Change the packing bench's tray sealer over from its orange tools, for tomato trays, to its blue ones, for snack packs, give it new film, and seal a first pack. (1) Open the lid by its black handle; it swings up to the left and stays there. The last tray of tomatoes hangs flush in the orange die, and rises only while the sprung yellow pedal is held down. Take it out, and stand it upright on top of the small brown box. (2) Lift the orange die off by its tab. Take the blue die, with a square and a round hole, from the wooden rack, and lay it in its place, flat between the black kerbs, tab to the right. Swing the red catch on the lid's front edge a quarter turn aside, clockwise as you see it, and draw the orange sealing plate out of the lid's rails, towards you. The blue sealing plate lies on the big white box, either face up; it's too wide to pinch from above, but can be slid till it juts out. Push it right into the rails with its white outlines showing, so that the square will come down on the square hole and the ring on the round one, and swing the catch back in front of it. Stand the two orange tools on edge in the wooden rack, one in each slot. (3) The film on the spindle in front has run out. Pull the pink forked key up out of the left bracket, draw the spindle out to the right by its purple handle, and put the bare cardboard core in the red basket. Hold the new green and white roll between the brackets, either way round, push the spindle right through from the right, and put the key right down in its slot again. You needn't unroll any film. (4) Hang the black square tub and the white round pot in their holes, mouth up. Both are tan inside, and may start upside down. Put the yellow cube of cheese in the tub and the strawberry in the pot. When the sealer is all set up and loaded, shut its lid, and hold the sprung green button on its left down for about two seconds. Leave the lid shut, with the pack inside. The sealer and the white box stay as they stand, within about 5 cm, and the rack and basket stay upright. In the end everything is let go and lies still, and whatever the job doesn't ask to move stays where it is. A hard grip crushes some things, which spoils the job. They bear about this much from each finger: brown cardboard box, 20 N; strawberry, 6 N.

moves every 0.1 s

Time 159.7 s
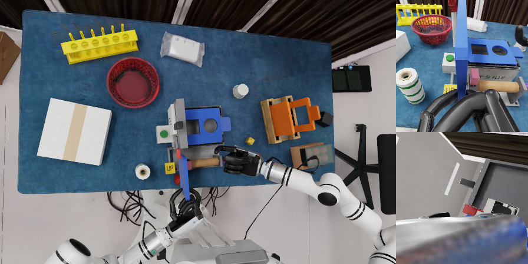C575 R567683246415456529468586539037e674642188 L543701220496551586599492509008e470659190

R490491506518497489500
R488490505519495489500
R488490506518496490500
R486489507518497491500
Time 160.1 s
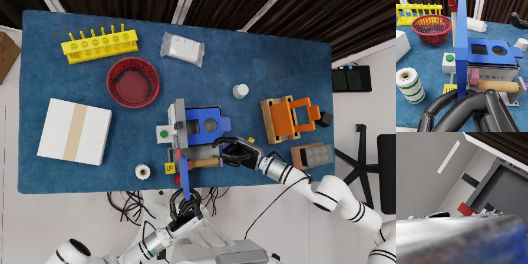C575 R563680249408464515479578559037e672642192 L543701220496551586599492509008e470659190

R486489508518498491500
R485488508518498491500
R485488509517498492500
R485488509517498492500
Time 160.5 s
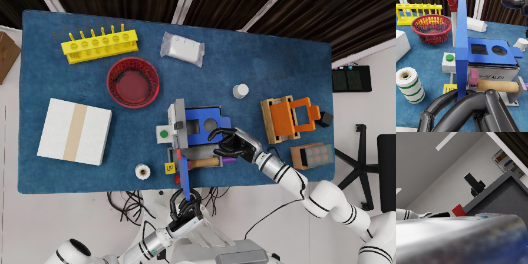C575 R558676253403474504487563577037e666648195 L543701220496551586599492509008e470659190

R485488509517498492500e485505514
R484488509518497491500e485503515
R484489509518497490500
R484489509517498491500
